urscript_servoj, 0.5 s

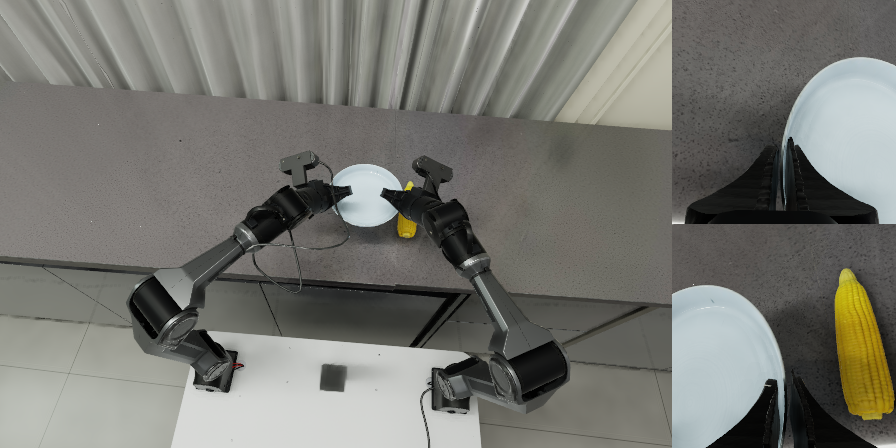R joints 28 75 -69 -6 45 45, 339 -125 158, 64 23 -73, -11 -92 -38, 3. L joints -40 84 -76 18 44 -63, 343 40 153, 63 -27 -73, 7 -91 40, 3. Camera -152 -6 914, 48 3 -87, 8 -100 1
servoj([0.4972, 1.3150, -1.2076, -0.1119, 0.7805, 0.7898]) # right
rq_move(247) # right
servoj([-0.6902, 1.4702, -1.3317, 0.3115, 0.7764, -1.1023]) # left
rq_move(248) # left

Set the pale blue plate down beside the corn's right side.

servoj([0.4987, 1.3153, -1.2058, -0.1151, 0.7793, 0.7974]) # right
rq_move(255) # right
servoj([-0.6902, 1.4702, -1.3317, 0.3109, 0.7748, -1.1023]) # left
rq_move(176) # left
